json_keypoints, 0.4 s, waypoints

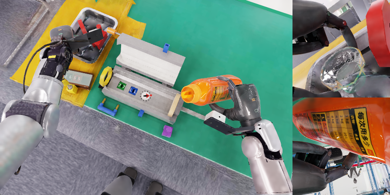R 478 -48 171, 31 73 -61, 77 19 61, 78, tips 45 95 141, 58 157 152, 32 95 72, 10 104 72, -13 111 70. L 478 555 35, 10 12 -99, -62 -77 -16, 59, tips 45 -116 126, 47 -152 153, 18 -97 70, -3 -104 71, -18 -108 68. Camera 203 77 759, 25 12 -96, 45 -89 0
{"right": {"points": [440.4, -135.4, 244.9, 440.3, -57.5, 141.3, 515.2, -38.9, 201.5], "thumb": [45.2, 95.1, 141.2], "index": [57.9, 156.8, 151.5], "middle": [32.3, 95.3, 71.7], "ring": [9.9, 104.0, 72.4], "little": [-13.2, 111.4, 70.1]}, "left": {"points": [464.9, 540.4, 153.3, 453.1, 524.8, 28.6, 502.0, 585.2, 41.2], "thumb": [44.6, -115.5, 125.9], "index": [47.3, -152.2, 153.4], "middle": [18.2, -96.7, 69.6], "ring": [-2.6, -103.7, 70.7], "little": [-18.5, -107.7, 67.8]}}

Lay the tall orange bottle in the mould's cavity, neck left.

{"right": {"points": [450.5, -150.8, 275.2, 415.4, -73.6, 180.6, 487.1, -46.1, 213.3], "thumb": [45.2, 94.4, 141.6], "index": [57.7, 156.4, 151.6]}, "left": {"points": [462.7, 538.4, 168.3, 446.3, 517.6, 42.5, 503.5, 588.2, 57.0], "thumb": [46.8, -104.5, 135.7], "index": [47.3, -152.6, 153.5], "ring": [-2.6, -103.7, 70.8]}}
